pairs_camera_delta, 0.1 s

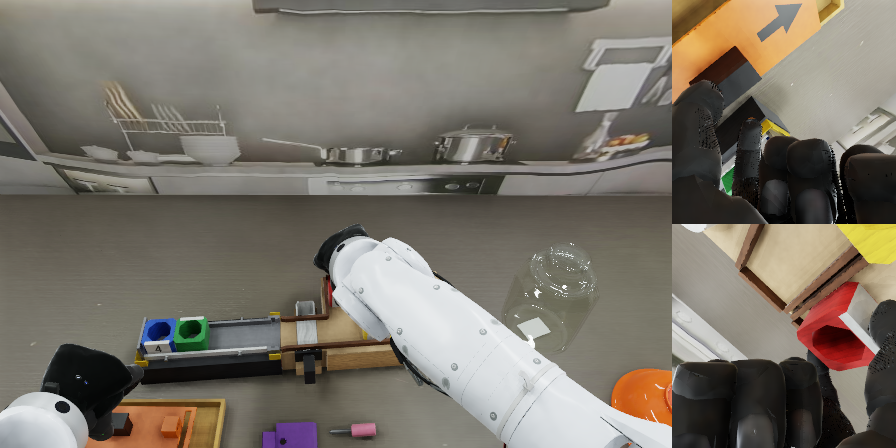R 13 97 784, -1 74 68, 12 67 -73, 40, tips -26 -124 179, -27 -183 179, -13 -137 112, 2 -131 102, 13 -132 90. L -281 233 617, -1 69 72, -5 -72 69, 31, tips -1 130 183, -3 176 182, 2 139 117, 13 138 107, 27 128 86. Camera 682, 1 -73 -68

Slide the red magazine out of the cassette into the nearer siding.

R: position x=-1 y=-5 z=+4 rotation rx=+0.1 ry=+0.0 rz=+0.1 grip=-40 thumb thumb_x=+0 thumb_y=+0 thumb_z=+0 index index_x=+0 index_y=+0 index_z=+0 | L: grip=+3 thumb thumb_x=+0 thumb_y=+0 thumb_z=+0 index index_x=+0 index_y=+0 index_z=+0
